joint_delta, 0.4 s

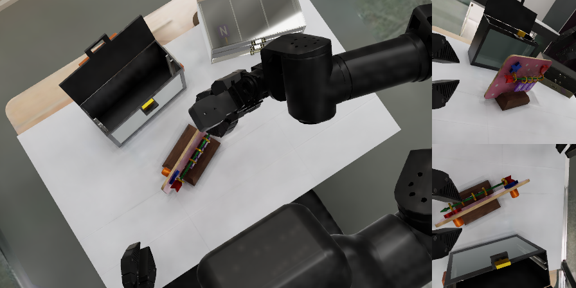R joints -49 -58 64 -138 -28 67 38, 355 -92 199, 11 38 -92, 99 -3 10, 39. L joints -39 84 -122 -135 -8 20 48, 204 176 132, 78 -44 -44, -60 -30 -75, 25. Camera 145 22 1338, 14 -9 -99, -54 -84 0

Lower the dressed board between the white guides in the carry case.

R381564631558590433640501 L500500499500500500500499
